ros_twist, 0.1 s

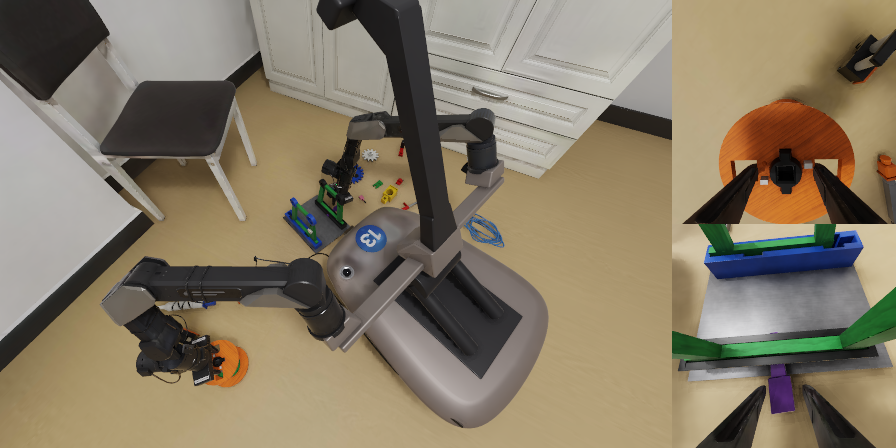R 338 -100 35, 0 30 -95, 99 -14 -5, 36. L 139 607 127, -8 -14 -99, 90 -43 -1, 52. Camera -182 429 1061, 38 -38 -85, -71 -71 0

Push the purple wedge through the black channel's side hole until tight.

right_twist: {linear: {x: 0.013, y: -0.049, z: 0.001}, angular: {x: 0.05, y: -0.18, z: 0.04}}
right_gripper: {position: 0.036}
left_twist: {linear: {x: 0.000, y: 0.000, z: 0.000}, angular: {x: 0.00, y: 0.00, z: 0.00}}
left_gripper: {position: 0.010}
